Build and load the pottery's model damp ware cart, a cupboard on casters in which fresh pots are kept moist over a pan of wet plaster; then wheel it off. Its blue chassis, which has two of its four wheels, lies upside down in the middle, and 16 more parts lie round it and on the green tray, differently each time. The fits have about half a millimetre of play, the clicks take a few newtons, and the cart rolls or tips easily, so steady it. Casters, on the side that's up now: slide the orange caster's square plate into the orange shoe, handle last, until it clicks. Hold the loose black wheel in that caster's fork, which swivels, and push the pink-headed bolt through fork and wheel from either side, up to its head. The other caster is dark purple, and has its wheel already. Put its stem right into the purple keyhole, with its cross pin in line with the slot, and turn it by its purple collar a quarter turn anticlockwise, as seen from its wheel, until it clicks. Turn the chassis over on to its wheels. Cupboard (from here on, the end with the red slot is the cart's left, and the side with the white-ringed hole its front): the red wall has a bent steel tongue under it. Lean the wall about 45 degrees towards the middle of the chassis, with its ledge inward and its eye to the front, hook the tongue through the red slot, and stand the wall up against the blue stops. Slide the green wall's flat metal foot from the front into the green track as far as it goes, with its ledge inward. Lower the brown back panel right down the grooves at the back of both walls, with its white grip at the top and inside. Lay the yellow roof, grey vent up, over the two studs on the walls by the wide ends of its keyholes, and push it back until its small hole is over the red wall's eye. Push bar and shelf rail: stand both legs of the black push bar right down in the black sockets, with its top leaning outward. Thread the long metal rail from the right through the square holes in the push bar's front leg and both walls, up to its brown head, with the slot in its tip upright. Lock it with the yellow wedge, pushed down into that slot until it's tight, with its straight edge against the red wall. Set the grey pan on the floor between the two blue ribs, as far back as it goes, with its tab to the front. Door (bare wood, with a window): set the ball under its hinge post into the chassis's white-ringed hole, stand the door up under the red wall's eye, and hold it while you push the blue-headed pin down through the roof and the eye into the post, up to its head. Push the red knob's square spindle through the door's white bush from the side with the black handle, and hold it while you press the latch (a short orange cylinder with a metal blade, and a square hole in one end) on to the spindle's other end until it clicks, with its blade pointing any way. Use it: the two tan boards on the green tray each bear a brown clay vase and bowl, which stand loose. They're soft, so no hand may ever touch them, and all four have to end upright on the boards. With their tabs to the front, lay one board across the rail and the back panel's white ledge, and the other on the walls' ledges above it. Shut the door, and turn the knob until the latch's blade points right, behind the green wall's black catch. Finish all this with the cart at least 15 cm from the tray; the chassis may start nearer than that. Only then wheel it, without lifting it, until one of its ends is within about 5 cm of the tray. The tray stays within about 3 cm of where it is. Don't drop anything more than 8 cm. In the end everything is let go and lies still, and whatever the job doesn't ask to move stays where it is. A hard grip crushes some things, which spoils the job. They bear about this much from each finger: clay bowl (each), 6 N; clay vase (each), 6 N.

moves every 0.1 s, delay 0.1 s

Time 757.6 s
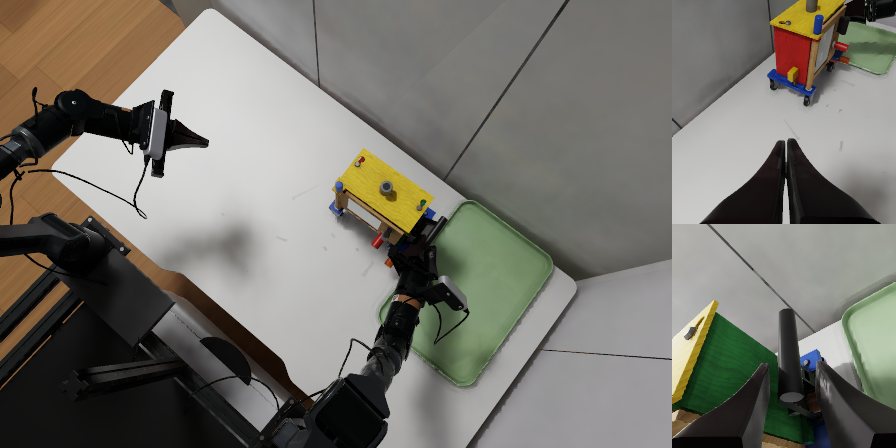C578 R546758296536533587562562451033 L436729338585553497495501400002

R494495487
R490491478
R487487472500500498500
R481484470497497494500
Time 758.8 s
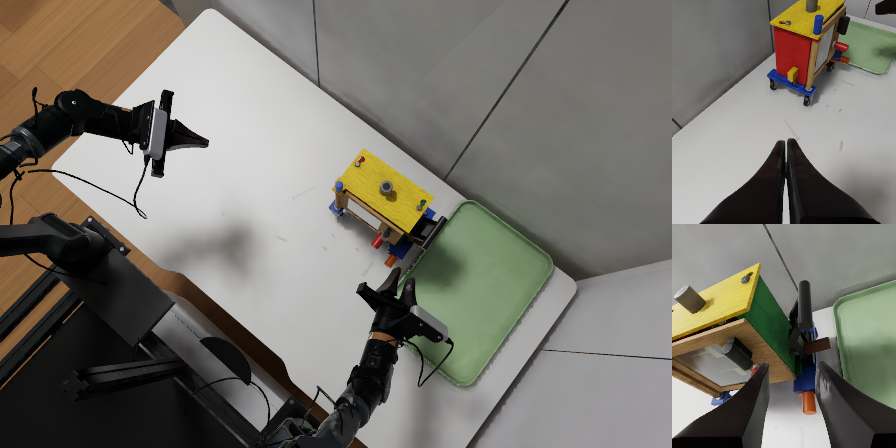C578 R532750278533539586577542451033 L436729338585553497495501400002

R490499497494495493500
R491499497495496494500
R491499497496497495500
R490498497495496494500
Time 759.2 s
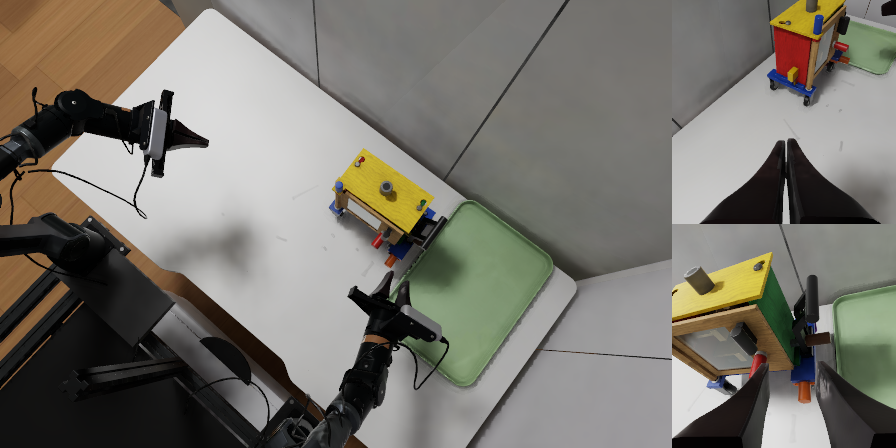C578 R529749276532542585581534452033 L436729338585553497495501400002

R492498498495496495500
R492498498495496495500
R491498497495497495500
R494498499497498496500
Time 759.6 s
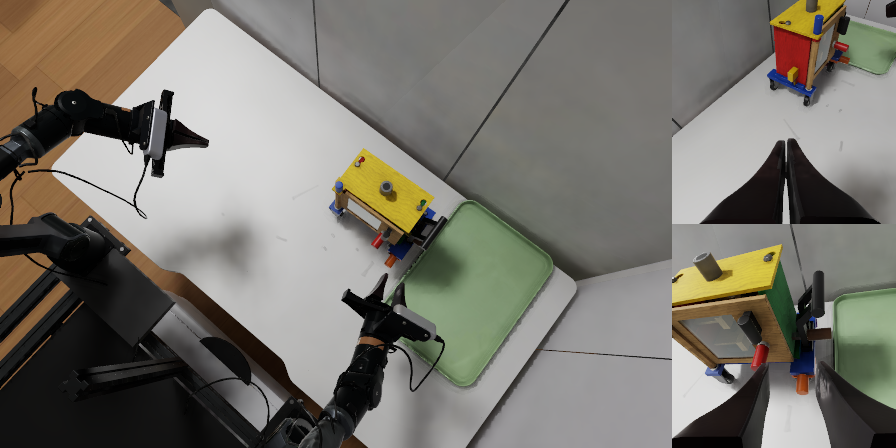C578 R526748275531545584585526454033 L436729338585553497495501400002

R496499500498499498500
hold
hold
hold
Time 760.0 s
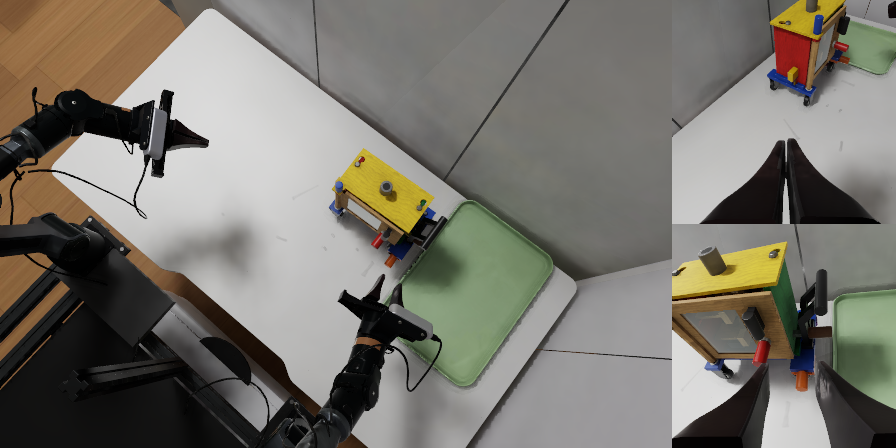C578 R525748275531546583586523455033 L436729338585553497495501400002

hold
hold
hold
hold
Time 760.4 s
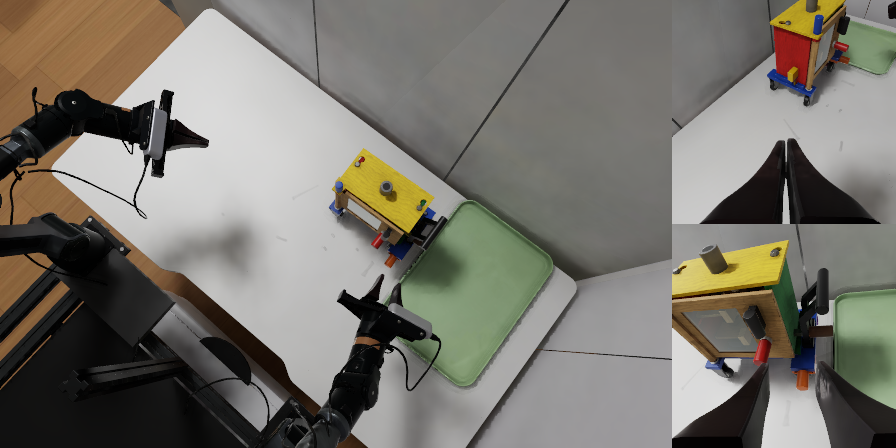C578 R524748275531546583586523455033 L436729338585553497495501400002

hold
hold
hold
hold
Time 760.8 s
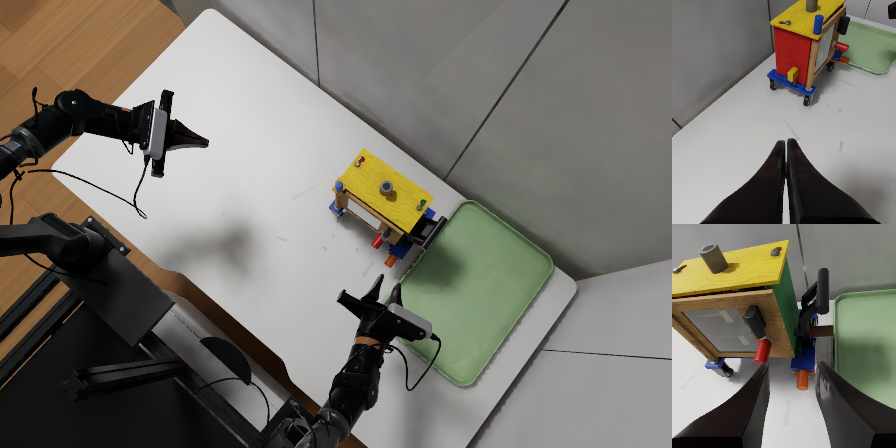C578 R524748275531546583586522455033 L436729338585553497495501400002

hold
hold
hold
hold
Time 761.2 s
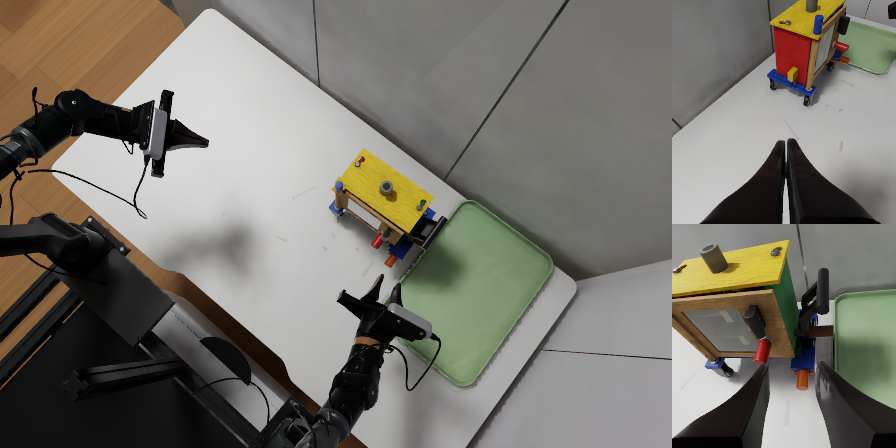C578 R524748275531546583586522455033 L436729338585553497495501400002

hold
hold
hold
hold
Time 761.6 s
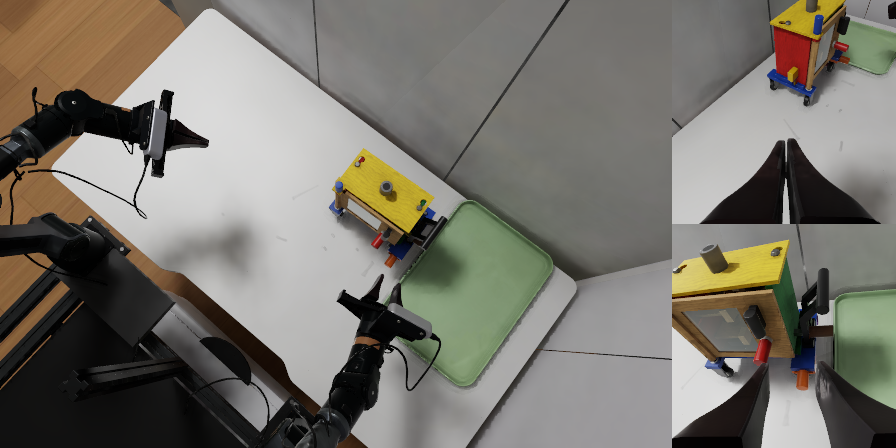C578 R524748275531546583586522455033 L436729338585553497495501400002

done
